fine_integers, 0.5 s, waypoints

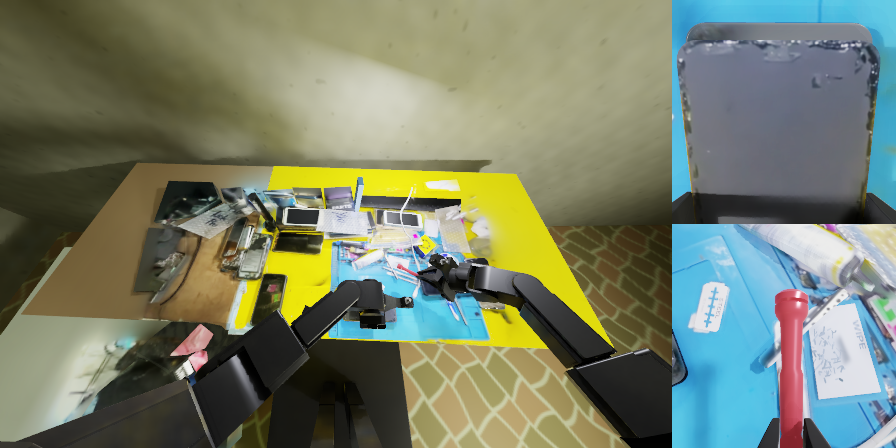R 383 -234 86, 31 59 -74, 89 -46 1, 10. L 301 -89 30, -1 -17 -98, -100 2 1, 73. Base. Camera 218 24 677, 50 0 -87, 0 -100 1
38348,-23415,8568,-22421,-13747,-8702,1010,30067,-8867,2995,21038,-21471,1780,7340,0,0,0

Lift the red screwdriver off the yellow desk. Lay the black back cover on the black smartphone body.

38680,-24066,9204,-19643,-16529,-7630,350,30039,-9029,2620,21067,-21450,1822,6715,-11,-10,0
